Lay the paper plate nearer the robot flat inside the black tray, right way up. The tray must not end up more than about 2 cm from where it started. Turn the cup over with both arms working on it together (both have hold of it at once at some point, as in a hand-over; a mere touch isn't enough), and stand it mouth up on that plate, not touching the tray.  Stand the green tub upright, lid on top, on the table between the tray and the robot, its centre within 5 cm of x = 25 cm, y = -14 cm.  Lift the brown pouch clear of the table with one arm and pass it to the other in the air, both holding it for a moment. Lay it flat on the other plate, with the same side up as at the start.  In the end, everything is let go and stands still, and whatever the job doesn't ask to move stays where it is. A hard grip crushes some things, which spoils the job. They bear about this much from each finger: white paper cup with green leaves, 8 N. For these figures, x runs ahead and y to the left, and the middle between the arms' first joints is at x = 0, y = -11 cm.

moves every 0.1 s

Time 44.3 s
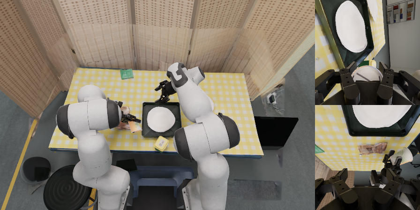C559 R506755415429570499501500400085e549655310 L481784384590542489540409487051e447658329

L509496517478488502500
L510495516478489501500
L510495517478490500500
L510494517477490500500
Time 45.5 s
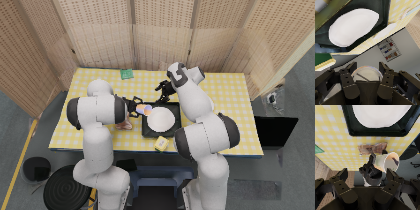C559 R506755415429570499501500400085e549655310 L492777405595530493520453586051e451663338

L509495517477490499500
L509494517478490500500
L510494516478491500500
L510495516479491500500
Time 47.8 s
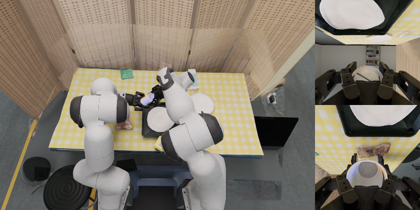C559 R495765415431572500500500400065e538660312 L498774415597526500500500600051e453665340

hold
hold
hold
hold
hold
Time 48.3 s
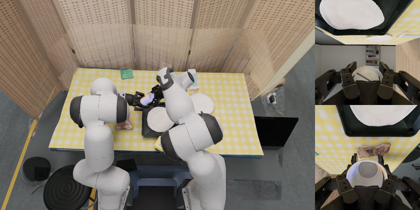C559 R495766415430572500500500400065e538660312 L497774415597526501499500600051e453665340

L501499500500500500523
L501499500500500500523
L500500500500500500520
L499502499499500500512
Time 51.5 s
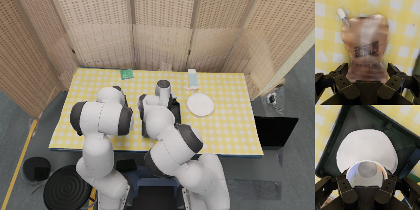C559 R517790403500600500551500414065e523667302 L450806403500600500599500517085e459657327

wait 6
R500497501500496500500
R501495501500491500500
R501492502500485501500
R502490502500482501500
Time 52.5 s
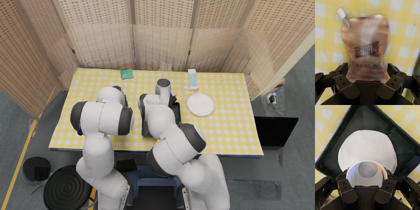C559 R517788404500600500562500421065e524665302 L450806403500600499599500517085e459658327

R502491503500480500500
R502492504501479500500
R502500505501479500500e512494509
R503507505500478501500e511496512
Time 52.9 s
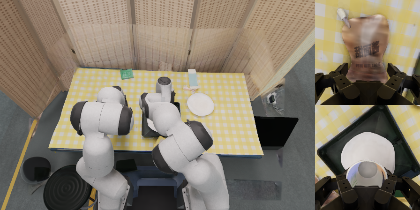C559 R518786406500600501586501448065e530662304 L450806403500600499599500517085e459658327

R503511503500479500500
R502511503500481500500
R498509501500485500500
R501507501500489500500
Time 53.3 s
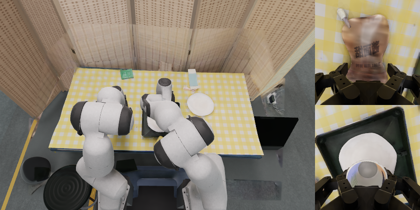C559 R518790406499600501596501472065e531663308 L450806403500600499599500517085e459658327

R502503502500495500500
hold
hold
hold
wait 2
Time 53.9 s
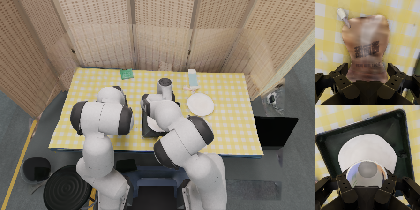C559 R518790407499600501597501474065e531663308 L450806403500600499599500517085e459658327

hold
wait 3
R500510500 L499507499
R500519500501500499500 L498515499500502500500
R500528501502500498500 L499518500
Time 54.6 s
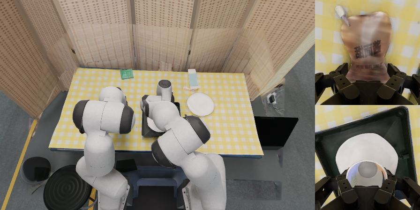C559 R519795407500600501597500474065e528665310 L449810402499600499599501515085e460659330

R499529501502500497500 L500515501
R499521501 L501510501
R500513502 L500509501
R499507502 L500510501
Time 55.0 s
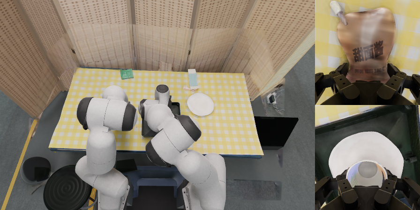C559 R518804407502600502597498474065e523670312 L449815402500600499599501515085e462662334

R500509501 L501510501
R500507501501499500521 L501506500501500500460
R499503501501499500521e503499503 L500502500501500500460
R499499500500500501517 L500499500501500499460
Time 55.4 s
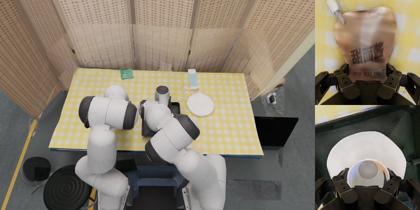C559 R518806407502600502597498475077e522671314 L450817402499600500599501515073e462663336

R500498500500501500508 L500500499500500499460
R500500500 L500500500500500500460
R500500500 L500500500500500500460
L500500500500500500460
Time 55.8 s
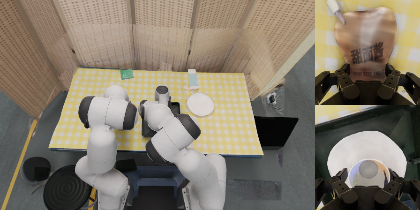C559 R518806407502600502597498475085e523671314 L449816402499600499599501515070e462663336

R502499502
hold
hold
hold
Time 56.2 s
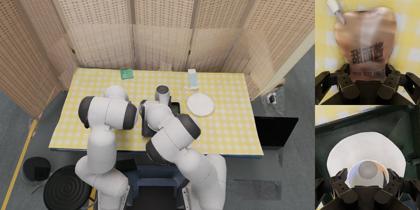C559 R518806407502600502597498474085e523670314 L449816402499600499599501515070e462662335

R500488500 L500489500
R500476500 L500477500
R501462499500500502500 L503464500500499500490
R502457498500500503500 L506461500500497499490
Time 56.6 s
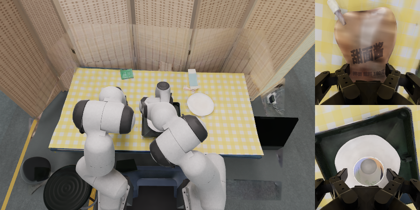C559 R518795408501600503597500475085e529665311 L450806403500600500599500517070e460658328

R506469499504502511500 L520467507500490500490
R506482500507504518500e549475500 L533471514500484500490
R512493501509504522500e550480505 L546476519500481501490
R509492503509504522500 L547477520499479501490
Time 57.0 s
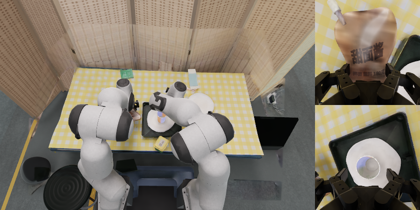C559 R521787408479597511593523471085e546656310 L463796409501600500593499537070e459655322

R505490505510504522460 L544478520499478501490
R505491504510504522460 L544478522500478501490
R506491503510504522461 L546479522500478501490
R507489504510504523470 L546479521499478501490
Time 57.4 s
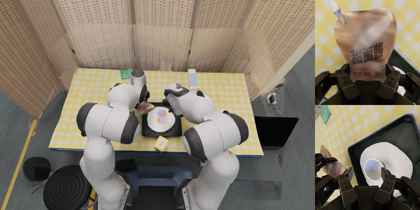C559 R524782410450583525577556470062e557653311 L482787418501600500575499566070e465656322

R507489504509504522480 L544479521499480501490
R507489503509504522489 L542479520500481500490
R507490503509505521500 L532484515500484500490
R507490503509505520500 L524488511500488500490
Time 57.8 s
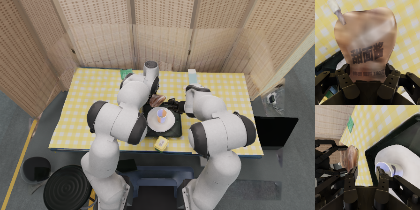C559 R527777412427555540549583475042e562653312 L501778427501600500552500585070e472660325

R506494502507503515500 L510495506500494501490
R504495503506502512500 L503498502
R501498502503501506500
L498499500
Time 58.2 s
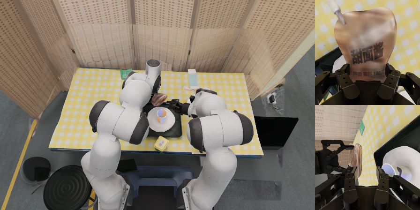C559 R528775413421542544536591479042e561654315 L502778427500600500549500587070e474660325

hold
hold
hold
hold
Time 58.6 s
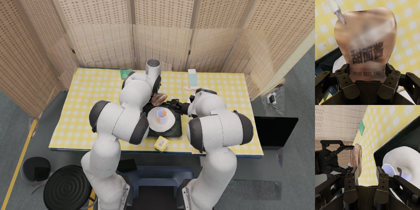C559 R528775413421542545536591479042e561654316 L502777427500600500549500587070e473660325

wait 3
R492499505
R484499509
R480501512
R482504512
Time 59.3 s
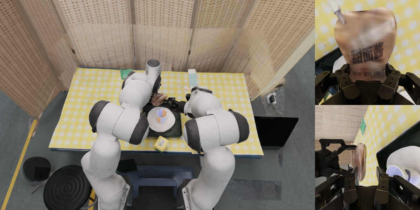C559 R522775416421542544536591479042e558655316 L502777427500600500549500587070e473660325

R486503511
R486502511
R492502507500500500460
R497502503500500499460
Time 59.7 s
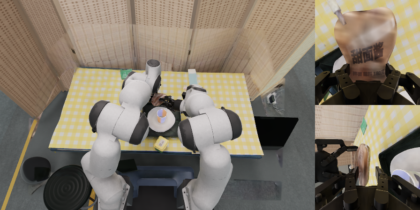C559 R517775419421542544536591479033e553657318 L502777427500600500549500587070e473660325

R502501501500501500462
R501500500500501500472
R502502500500500500481
R501501501500500500488
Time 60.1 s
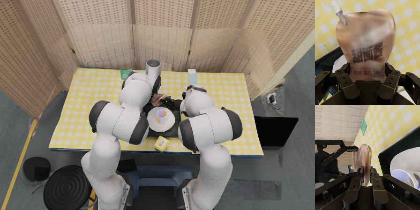C559 R517775419421542545536591479012e554657318 L502777427500600500549500587070e473660325

R501501501500500500488
R501501500500500499488
hold
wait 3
L500500500499500500515
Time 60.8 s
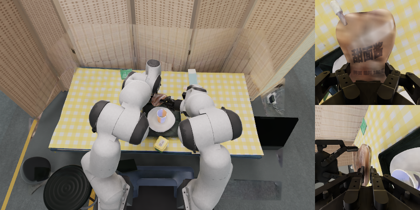C559 R517775419421542545536591479012e554657318 L502777428500600500549500587070e473660325

L500500500499500500515
L500499500500500500515
L500499501501500499510
R496496501 L500493501
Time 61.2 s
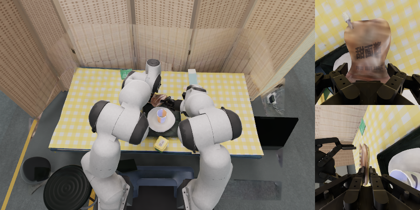C559 R517776419422543545538590479009e554657318 L502777428500600500550500587085e473660325

R498497501500500502491 L500486500
R510499495500500501492 L500473500
R522501490500500501492 L499468500
R542502493501499501492 L499473500
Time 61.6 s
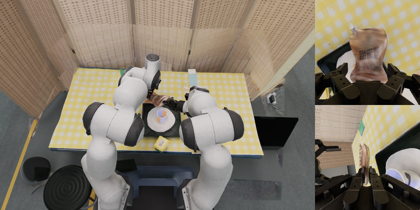C559 R521776418422543545537590478008e555657318 L502767428501600500550500587085e469658322

R552502500 L500480500
R559504506501498501492 L501491500
R557506505500497501492 L501497501
R557506505500497502492e510515530
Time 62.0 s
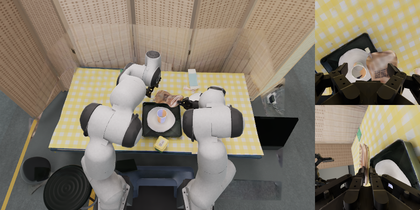C559 R549779420420541544536591480008e558661327 L502762427501600500550500587085e468656321

R559506506500497502492e516517531
R560505506501497502492
R559506506500497501492
R557507506
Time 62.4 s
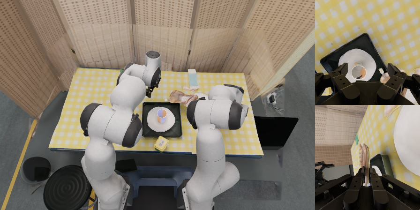C559 R575781423419540542535592481008e566669341 L502762428500600500550500587085e468657321

R558506506500497501492
R559506505501497502492
R560508505501497502492e540529523
R557510506e543528518
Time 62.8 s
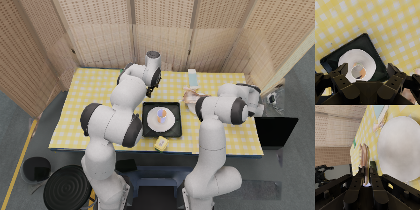C559 R598784425417539540535592483008e576680351 L502762428500600500550500587085e468657321

R555509506500498502492
R542508505500498502492
R531508504
R512503503
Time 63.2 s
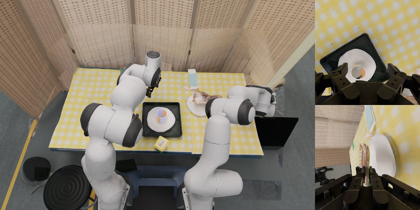C559 R618788427416538539534593484008e590691356 L502762428500600500550500587085e468657321

R502498502
R497498500
hold
hold
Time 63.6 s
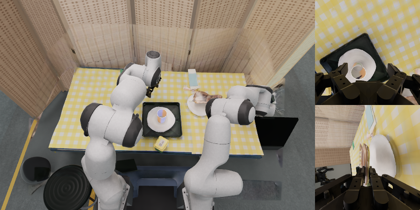C559 R618788428416537539534593484008e590692357 L502762428500600500549500587085e468657321

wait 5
R500512500500499500492
R499523501
R500533502500498500492
R500533503
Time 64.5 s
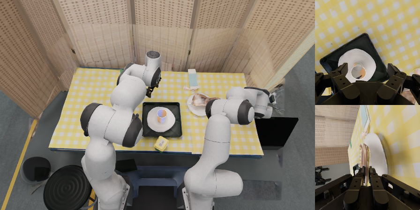C559 R617796427415537537534593484008e592696359 L502762428500600500549500587085e468657321

R502523503
R501517502
R501513501
R501516501
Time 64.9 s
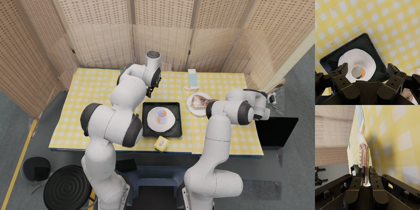C559 R617803428415536538532593485008e594702360 L502762428500600500550500587085e468657321

R501515500500499499518
R500512500500499498518
R499509500499499498517e501500500
R499501501500500499508e502497498
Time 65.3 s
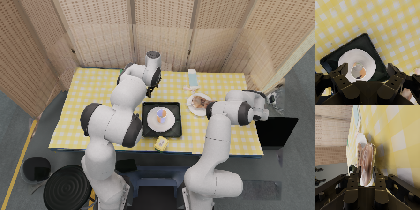C559 R617807428414537537533593485027e595704361 L502762428500600500550500587085e468657321

R510500496
R517501491
R519498489
R518494491
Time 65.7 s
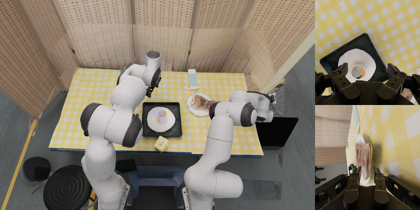C559 R623806425415537538534593485027e598704360 L502762428500600500550500587085e468657321

R514477494
R511463495
R508452496499500500540
R505453496499500500540
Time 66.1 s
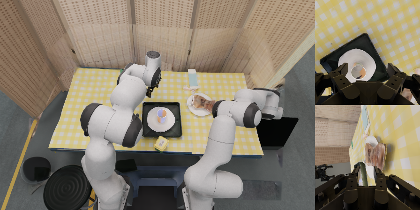C559 R629788423415537537534593485035e599696356 L502762428500600500550500587085e468657321

R500465498500499500540e498475487
R499473499500499500540e499479488
R499489500499500500537
R500499500499501499528
